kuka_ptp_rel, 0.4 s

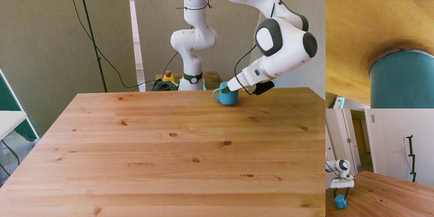R joints -5 11 29 -116 -11 82 41, 358 109 72, -60 -37 -70, 54 -84 -2, 81. Camera 1097 -179 480, -83 -1 -56, 2 100 -5

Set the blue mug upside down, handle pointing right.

PTP_REL {A1 -0.05, A2 0.37, A3 0.00, A4 -0.33, A5 -0.13, A6 0.66, A7 -0.03}
GRIP(69.9)
